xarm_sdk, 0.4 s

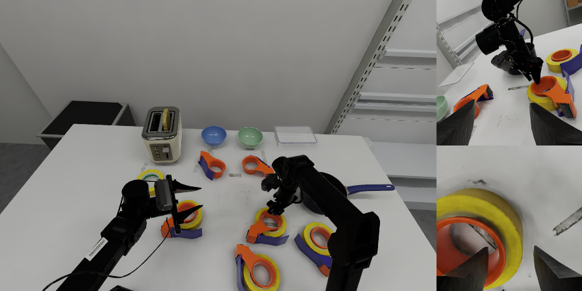R 326 -192 52, -11 4 -99, 68 -72 -11, 42. L 264 104 229, 36 -92 -13, -88 -29 -38, 49. Camera -65 38 802, 70 2 -72, 4 -100 2
right.set_servo_cartesian([325.6, -191.5, 52.0, -173.8, 2.9, 43.7])
right.set_gripper_position(409)
left.set_servo_cartesian([263.9, 103.5, 228.9, -109.6, -66.5, -140.5])
left.set_gripper_position(475)

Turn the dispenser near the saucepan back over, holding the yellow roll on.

right.set_servo_cartesian([317.7, -248.5, 81.2, -175.2, 2.8, 38.7])
right.set_gripper_position(482)
left.set_servo_cartesian([263.2, 102.9, 223.9, -111.2, -66.5, -139.3])
left.set_gripper_position(470)
